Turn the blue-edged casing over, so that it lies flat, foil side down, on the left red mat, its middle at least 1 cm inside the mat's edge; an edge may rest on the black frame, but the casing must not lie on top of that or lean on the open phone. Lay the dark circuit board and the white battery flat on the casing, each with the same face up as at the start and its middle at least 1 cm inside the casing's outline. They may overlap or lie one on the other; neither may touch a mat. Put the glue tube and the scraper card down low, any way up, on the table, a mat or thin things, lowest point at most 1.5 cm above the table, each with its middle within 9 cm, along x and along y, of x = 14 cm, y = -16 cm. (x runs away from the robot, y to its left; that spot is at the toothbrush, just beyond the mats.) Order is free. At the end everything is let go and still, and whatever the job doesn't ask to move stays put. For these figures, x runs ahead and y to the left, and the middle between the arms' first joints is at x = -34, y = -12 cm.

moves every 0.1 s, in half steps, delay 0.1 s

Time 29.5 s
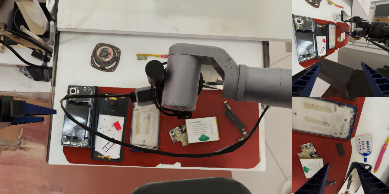C578 R524758301500600504487496599064e581675281 L448722287587549508549413504095e390679220

R544506440498502500509e547514479
R541508446496502500506e543514479
R524504465
R518504475500500498505
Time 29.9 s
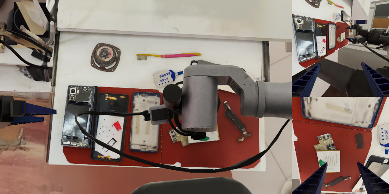C578 R531759291499600502488498599073e589677278 L448722287587549508549413504095e390679220

R522510475500502498505
R523512475
R517510481
R513508485
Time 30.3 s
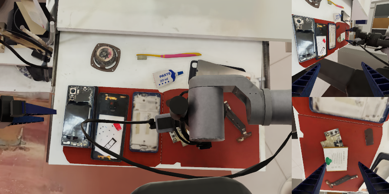C578 R534761286500600502489498599077e592677276 L448722287587549508549413504095e390679220

R509506486498500500500
R507506490
R506508492
R506510492
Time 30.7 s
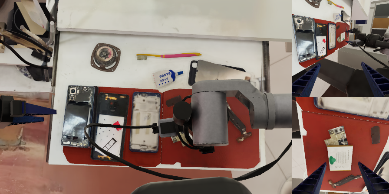C578 R536762284500600501489499599077e594678275 L448722287587549508549413504095e390679220

R506510492
R506508494
R504504498
hold
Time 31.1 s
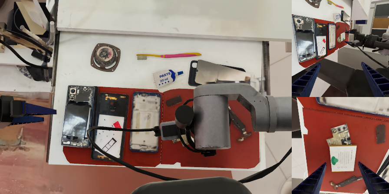C578 R537763283500600501489499599077e595679274 L448722287587549508549413504095e390679220

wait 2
R500506502498504502500
R500510502498506502500
R500510504498506500500
R500512504
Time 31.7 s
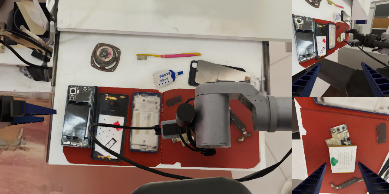C578 R537765283500600500492500600077e595679274 L448722287587549508549413504095e390679220

R500512502
R500514500
R498510500
R500508498
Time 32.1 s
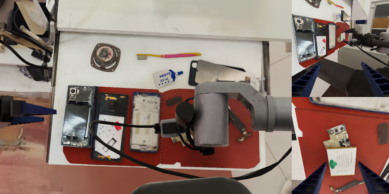C578 R536767283500600500493500600077e594680274 L448722287587549508549413504095e390679220

R500508500
R500508500
R500508500
R500508500
